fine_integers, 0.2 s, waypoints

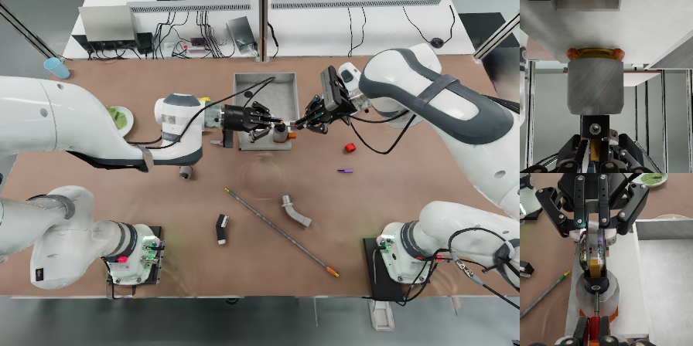R 340 -108 332, -1 69 -72, 100 2 1, 11. L 338 -34 347, 2 -98 -21, 100 2 0, 9. Camera -54 20 937, 35 1 -94, -1 -100 -1
34030,-10798,33164,-17493,-17933,-7121,1083,33823,-3408,34700,13529,13708,-10875,934

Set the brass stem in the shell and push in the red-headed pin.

33837,-10729,33146,-17554,-17949,-7107,33,33816,-3421,34716,13563,13777,-10799,40
